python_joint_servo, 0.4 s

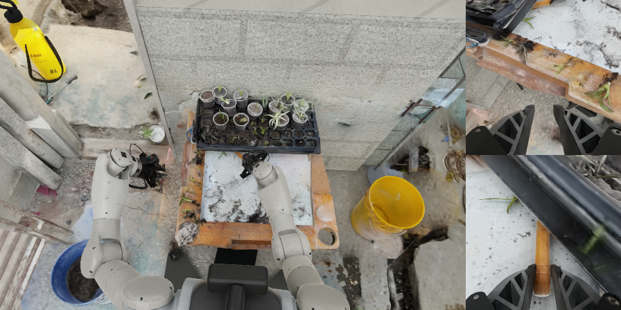R joints -49 -94 77 -37 -33 17 30, 642 -31 15, 62 37 -69, 71 -65 29, 17. L joints 56 -46 -75 -69 12 23 -83, 504 309 136, 25 -50 -83, -89 -45 0, 22. Camera -12 15 1296, 47 1 -88, 5 -100 2
right.servo_j([-0.857, -1.643, 1.349, -0.651, -0.584, 0.297, 0.522])
right.gripper.move(0.017)
left.servo_j([0.974, -0.811, -1.306, -1.202, 0.210, 0.393, -1.448])
left.gripper.move(0.022)

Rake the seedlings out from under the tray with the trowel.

right.servo_j([-0.785, -1.594, 1.266, -0.553, -0.600, 0.069, 0.724])
right.gripper.move(0.000)
